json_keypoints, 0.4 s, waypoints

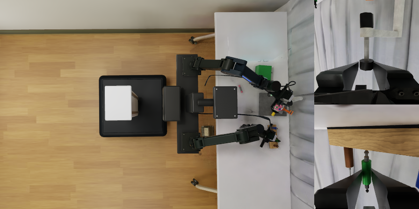R 559 -235 75, 90 -42 -9, 42 91 0, 17. L 545 6 284, 81 -56 -18, 57 82 0, 30. Camera -266 -50 1983, 2 2 -100, 100 1 2
{"right": {"points": [450.2, -184.1, 84.8, 550.8, -251.3, 74.6, 566.4, -217.8, 74.4]}, "left": {"points": [447.6, 72.8, 305.3, 559.1, 26.5, 284.0, 530.9, -14.5, 283.9]}}

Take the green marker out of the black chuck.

{"right": {"points": [447.8, -182.9, 72.8, 551.8, -242.9, 62.5, 561.1, -222.6, 62.5]}, "left": {"points": [448.0, 73.5, 305.0, 555.2, 20.9, 283.8, 534.6, -8.8, 283.9]}}
